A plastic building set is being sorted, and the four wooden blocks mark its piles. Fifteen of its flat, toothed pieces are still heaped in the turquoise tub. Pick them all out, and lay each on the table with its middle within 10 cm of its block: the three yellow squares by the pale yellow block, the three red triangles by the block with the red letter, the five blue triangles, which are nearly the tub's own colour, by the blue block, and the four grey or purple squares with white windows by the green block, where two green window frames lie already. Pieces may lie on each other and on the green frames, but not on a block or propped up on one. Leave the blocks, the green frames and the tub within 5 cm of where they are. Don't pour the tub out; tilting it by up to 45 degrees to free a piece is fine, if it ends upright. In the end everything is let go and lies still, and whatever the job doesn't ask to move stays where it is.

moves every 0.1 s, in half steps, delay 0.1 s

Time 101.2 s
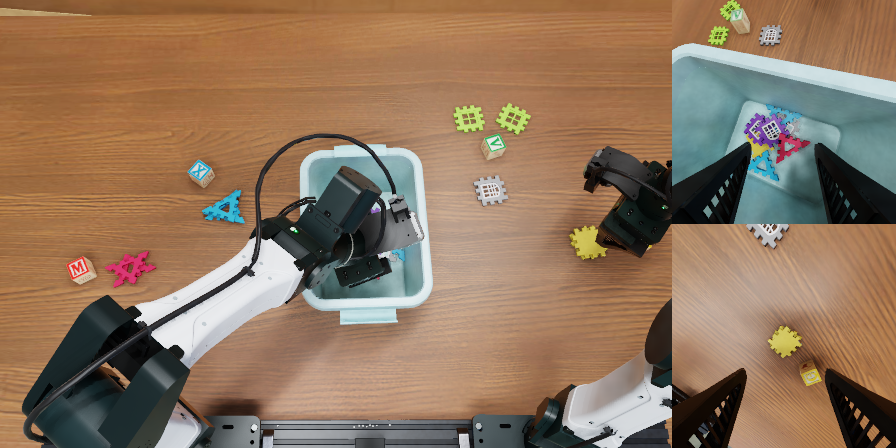C570 R599700324490599506563502578078 L512704317548582530528518406064

L495564483493512507500
L496550484491506505500
L499536487493504504500
L497532489493502504500
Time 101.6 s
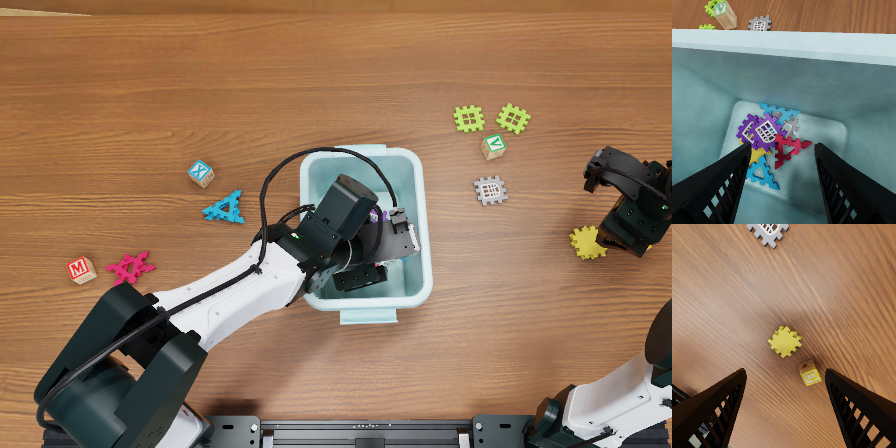C570 R599700324490599506563502578078 L511708317548583529524519405064

L497532489493502504500
L497532489493502504500
L497532489493502504500
L497526489493502504500
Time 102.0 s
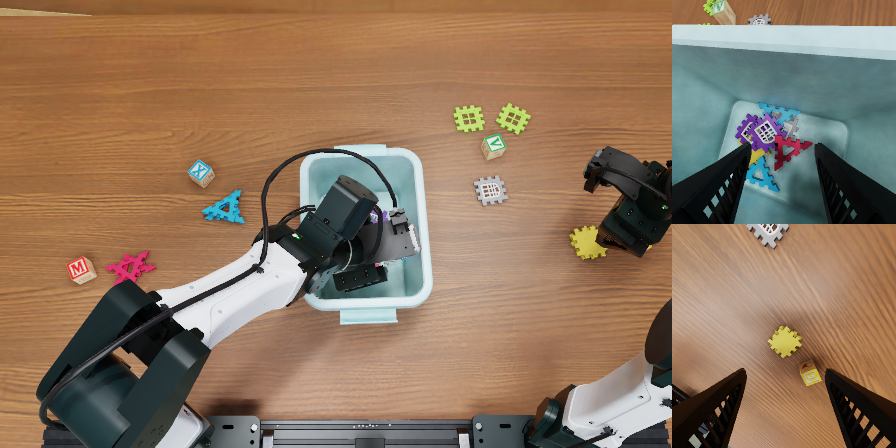C570 R599700324490599506563502578078 L511710316548583528524518405064

L500512492
L502502496
hold
hold
